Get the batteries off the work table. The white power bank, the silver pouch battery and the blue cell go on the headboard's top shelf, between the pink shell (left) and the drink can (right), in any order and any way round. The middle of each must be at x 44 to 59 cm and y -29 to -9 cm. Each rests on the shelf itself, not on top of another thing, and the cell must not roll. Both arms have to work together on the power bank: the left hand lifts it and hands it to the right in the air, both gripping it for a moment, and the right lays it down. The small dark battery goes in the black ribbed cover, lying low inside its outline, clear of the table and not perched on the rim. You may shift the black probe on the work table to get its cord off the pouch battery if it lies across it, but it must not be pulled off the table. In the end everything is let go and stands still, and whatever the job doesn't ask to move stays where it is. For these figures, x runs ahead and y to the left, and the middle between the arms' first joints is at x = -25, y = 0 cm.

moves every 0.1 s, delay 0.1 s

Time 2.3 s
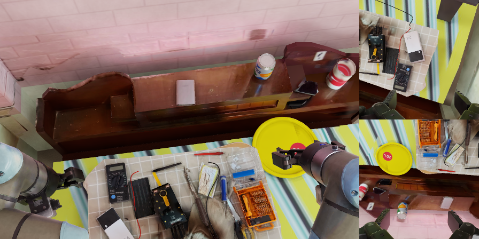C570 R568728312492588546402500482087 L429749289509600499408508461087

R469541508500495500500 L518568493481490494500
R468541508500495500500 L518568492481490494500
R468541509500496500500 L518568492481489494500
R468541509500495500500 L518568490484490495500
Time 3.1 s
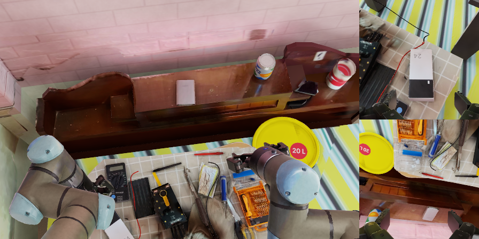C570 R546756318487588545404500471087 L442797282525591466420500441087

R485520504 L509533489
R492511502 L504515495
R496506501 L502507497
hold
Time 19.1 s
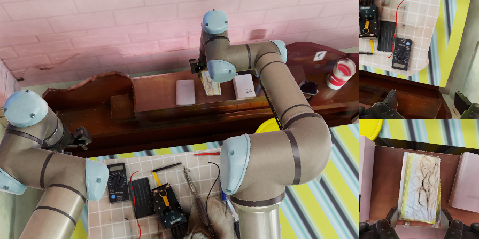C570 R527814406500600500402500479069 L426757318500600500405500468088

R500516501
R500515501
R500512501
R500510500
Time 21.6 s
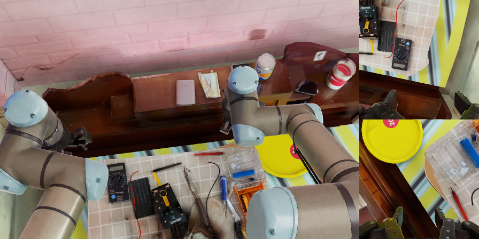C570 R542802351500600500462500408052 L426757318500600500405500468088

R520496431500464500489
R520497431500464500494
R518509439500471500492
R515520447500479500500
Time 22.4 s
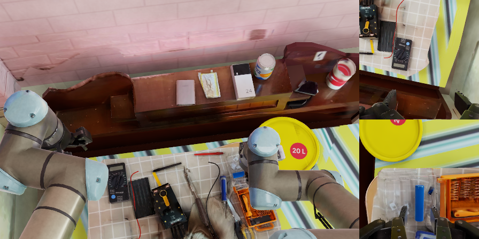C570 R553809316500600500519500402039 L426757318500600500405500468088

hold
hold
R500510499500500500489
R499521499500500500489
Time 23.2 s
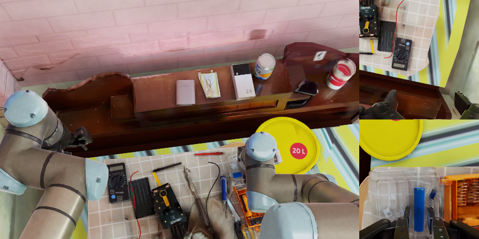C570 R553818315500600500519500402028 L426757318500600500405500468088

R500507499500500500472
R500503499500500500472
R500500499500500500473
R500500500500500500482
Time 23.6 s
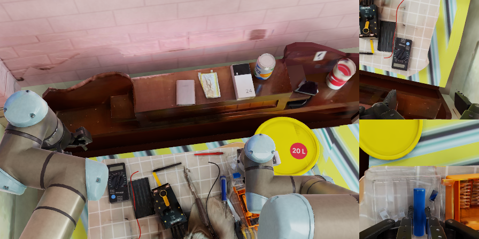C570 R552820315500600500519500402018 L426757318500600500405500468088

R500500500500500500482
R500500500500500500482
R500487500
R500474501
R498457516500506500490
R497452530500512500490
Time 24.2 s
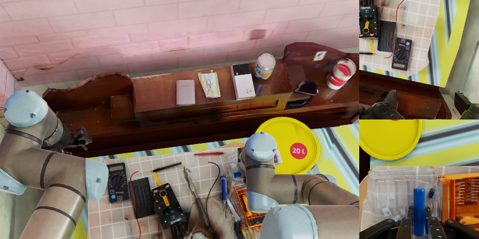C570 R552815315500600500518500402018 L426757318500600500405500468088

R494464553501526500490
R493482563501536500490
R492496572500544500490
R493498571499544500490
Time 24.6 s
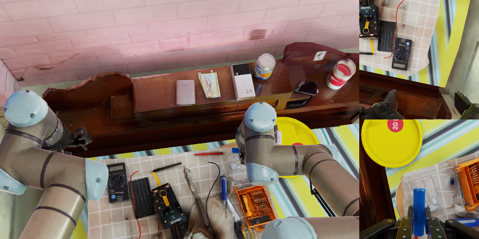C570 R550804334500600500485500401018 L426757318500600500405500468088

R493499571500543500490
R492500571500543500490
R492499571500543500490
R492499572500544500490
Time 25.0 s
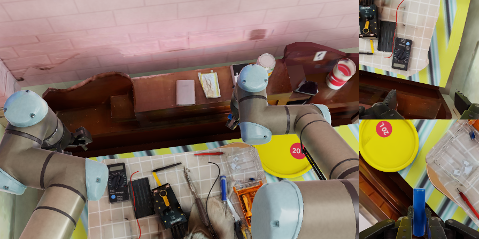C570 R548803360500600500435500424018 L426757318500600500405500468088

R492500571500544500490
R492500571500544500490
R493510563499536500490
R494520555500529500490
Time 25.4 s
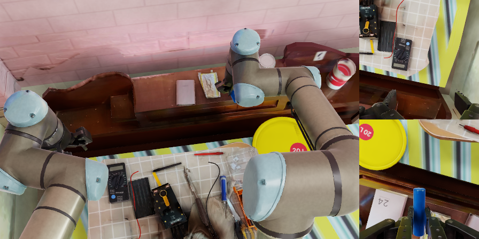C570 R545803386500600500405500468018 L426757318500600500405500468088

R497529532500515500490
R498529516500507500490
R500518502
R500509502
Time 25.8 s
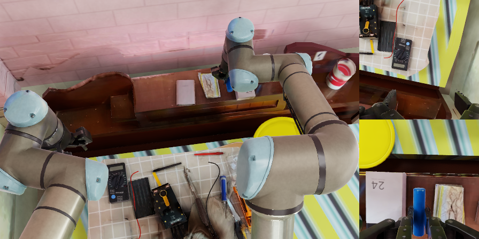C570 R544811397500600500401500487018 L426757318500600500405500468088

R500500500
hold
R499506501
R499511501
R499515501
R500514501
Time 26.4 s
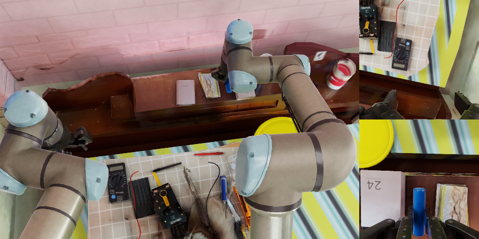C570 R543814397500600500401500487018 L426757318500600500405500468088

R500512500
R499509500
R499505500500500500514
R500504500500500500508
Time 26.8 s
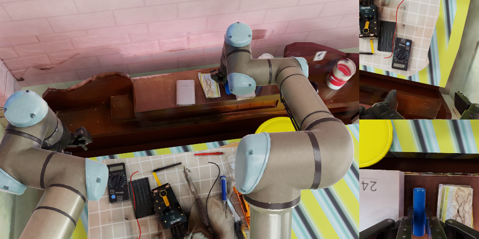C570 R543818397500600500401500487018 L426757318500600500405500468088

R500502500500500500508
hold
hold
hold
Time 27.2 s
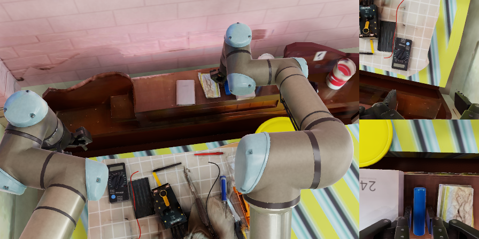C570 R543818398500600500401500487026 L426757318500600500405500468088

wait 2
R500487499
R500474499
R503456485500495500500
R505449472500490500500
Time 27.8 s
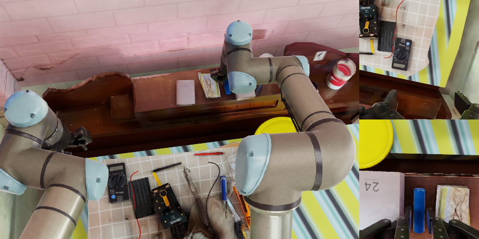C570 R543814397500600499401500487026 L426757318500600500405500468088

R510460448501478500500
R512478436501471500500
R514492426501465500500
R514492427500465500500
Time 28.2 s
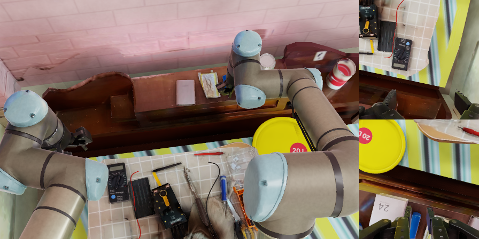C570 R547803378500600499408500460026 L426757318500600500405500468088

R514493427500464500505
R514494427501464500505
R514494426501464500507
R514494426501465500500
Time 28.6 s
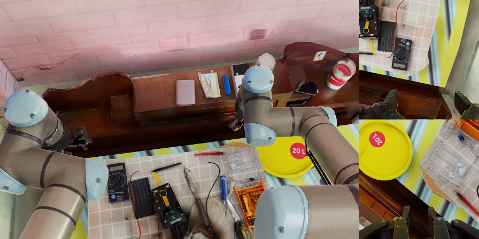C570 R552801350500600499435500424031 L426757318500600500405500468088

R514495427500465500500
R514497427501465500500
R513508434501471500500
R511519441501478500500
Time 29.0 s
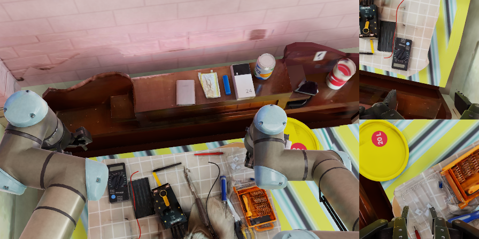C570 R557801323500600500473500404033 L426757318500600500405500468088

R507527465500489500500
R504527483500495500500
R501517498
R500508499
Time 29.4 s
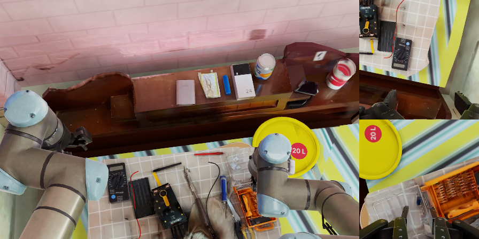C570 R559809311500600500488500401033 L426757318500600500405500468088

hold
hold
R500500501500509500494
R501501502500517500494
R501503502500529500495
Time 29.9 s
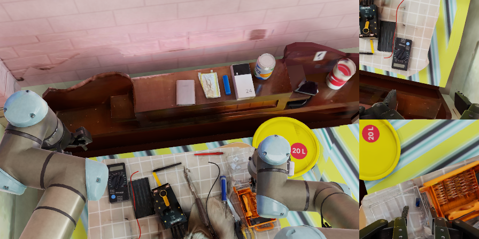C570 R559811311500600500482500402030 L426757318500600500405500468088

R501504503501535500500
R502504503501542500500
R502504503500543500500
R502504502500543500500
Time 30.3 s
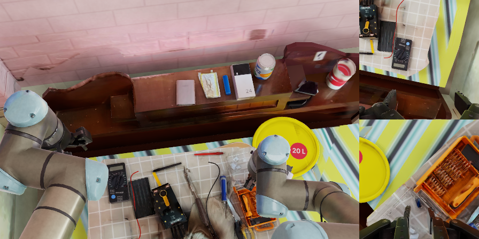C570 R560812312500600500441500419028 L426757318500600500405500468088

R502505503500543500500
R502505503500542500500
R502505503500541500500
R501503503500532500500
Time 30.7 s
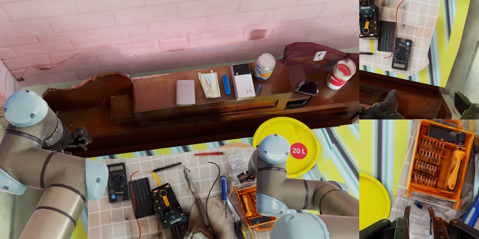C570 R560814312500600500408500460028 L426757318500600500405500468088

R501502502500524500500
R501501501500512500500
R501500501500505500500
hold
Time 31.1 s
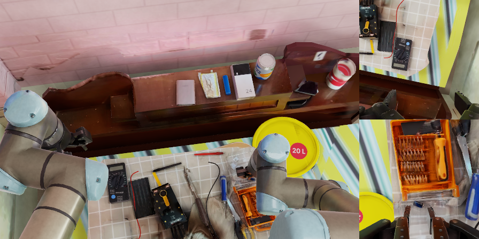C570 R560815313500600499401500487028 L426757318500600500405500468088

hold
hold
hold
R500506501
R500512501
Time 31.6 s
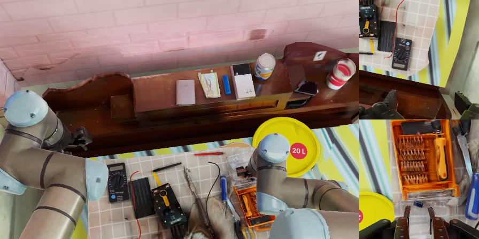C570 R560815313500600499401500487028 L426757318500600500405500468088

R500514501
R500511500
R500509499
R500509499
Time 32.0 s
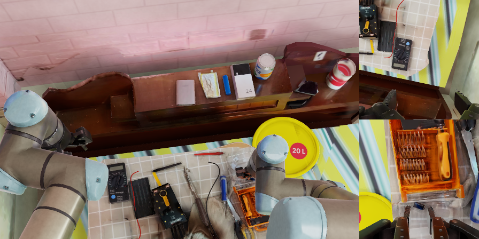C570 R560819314500600500401500487028 L426757318500600500405500468088

R500506499500500500472
R500503499500500500472
R500500499500500500473
R500500499500500500481
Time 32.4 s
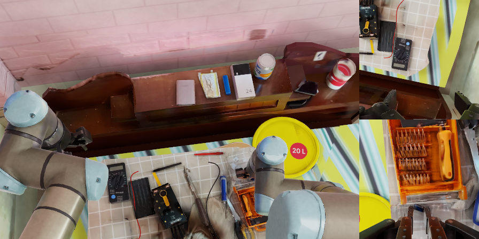C570 R560821313500600500401500487018 L426757318500600500405500468088

R500500499500500500481
R500500500500500500481
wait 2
R500488500
R500476501
R488459503
R477453503
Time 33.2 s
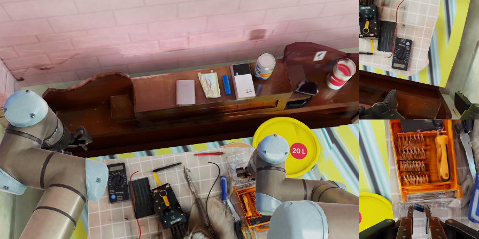C570 R560816313500600499401500487018 L426757318500600500405500468088

R453464500
R440481496
R428496493
R429498492
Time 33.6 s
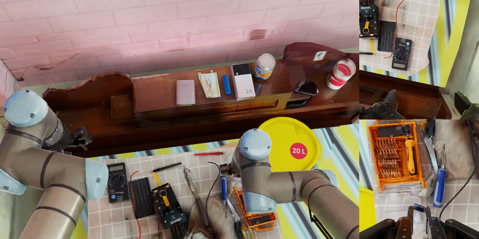C570 R544805313500600500401500487018 L426757318500600500405500468088

R429500492
R429500492
R428501492
R428500492
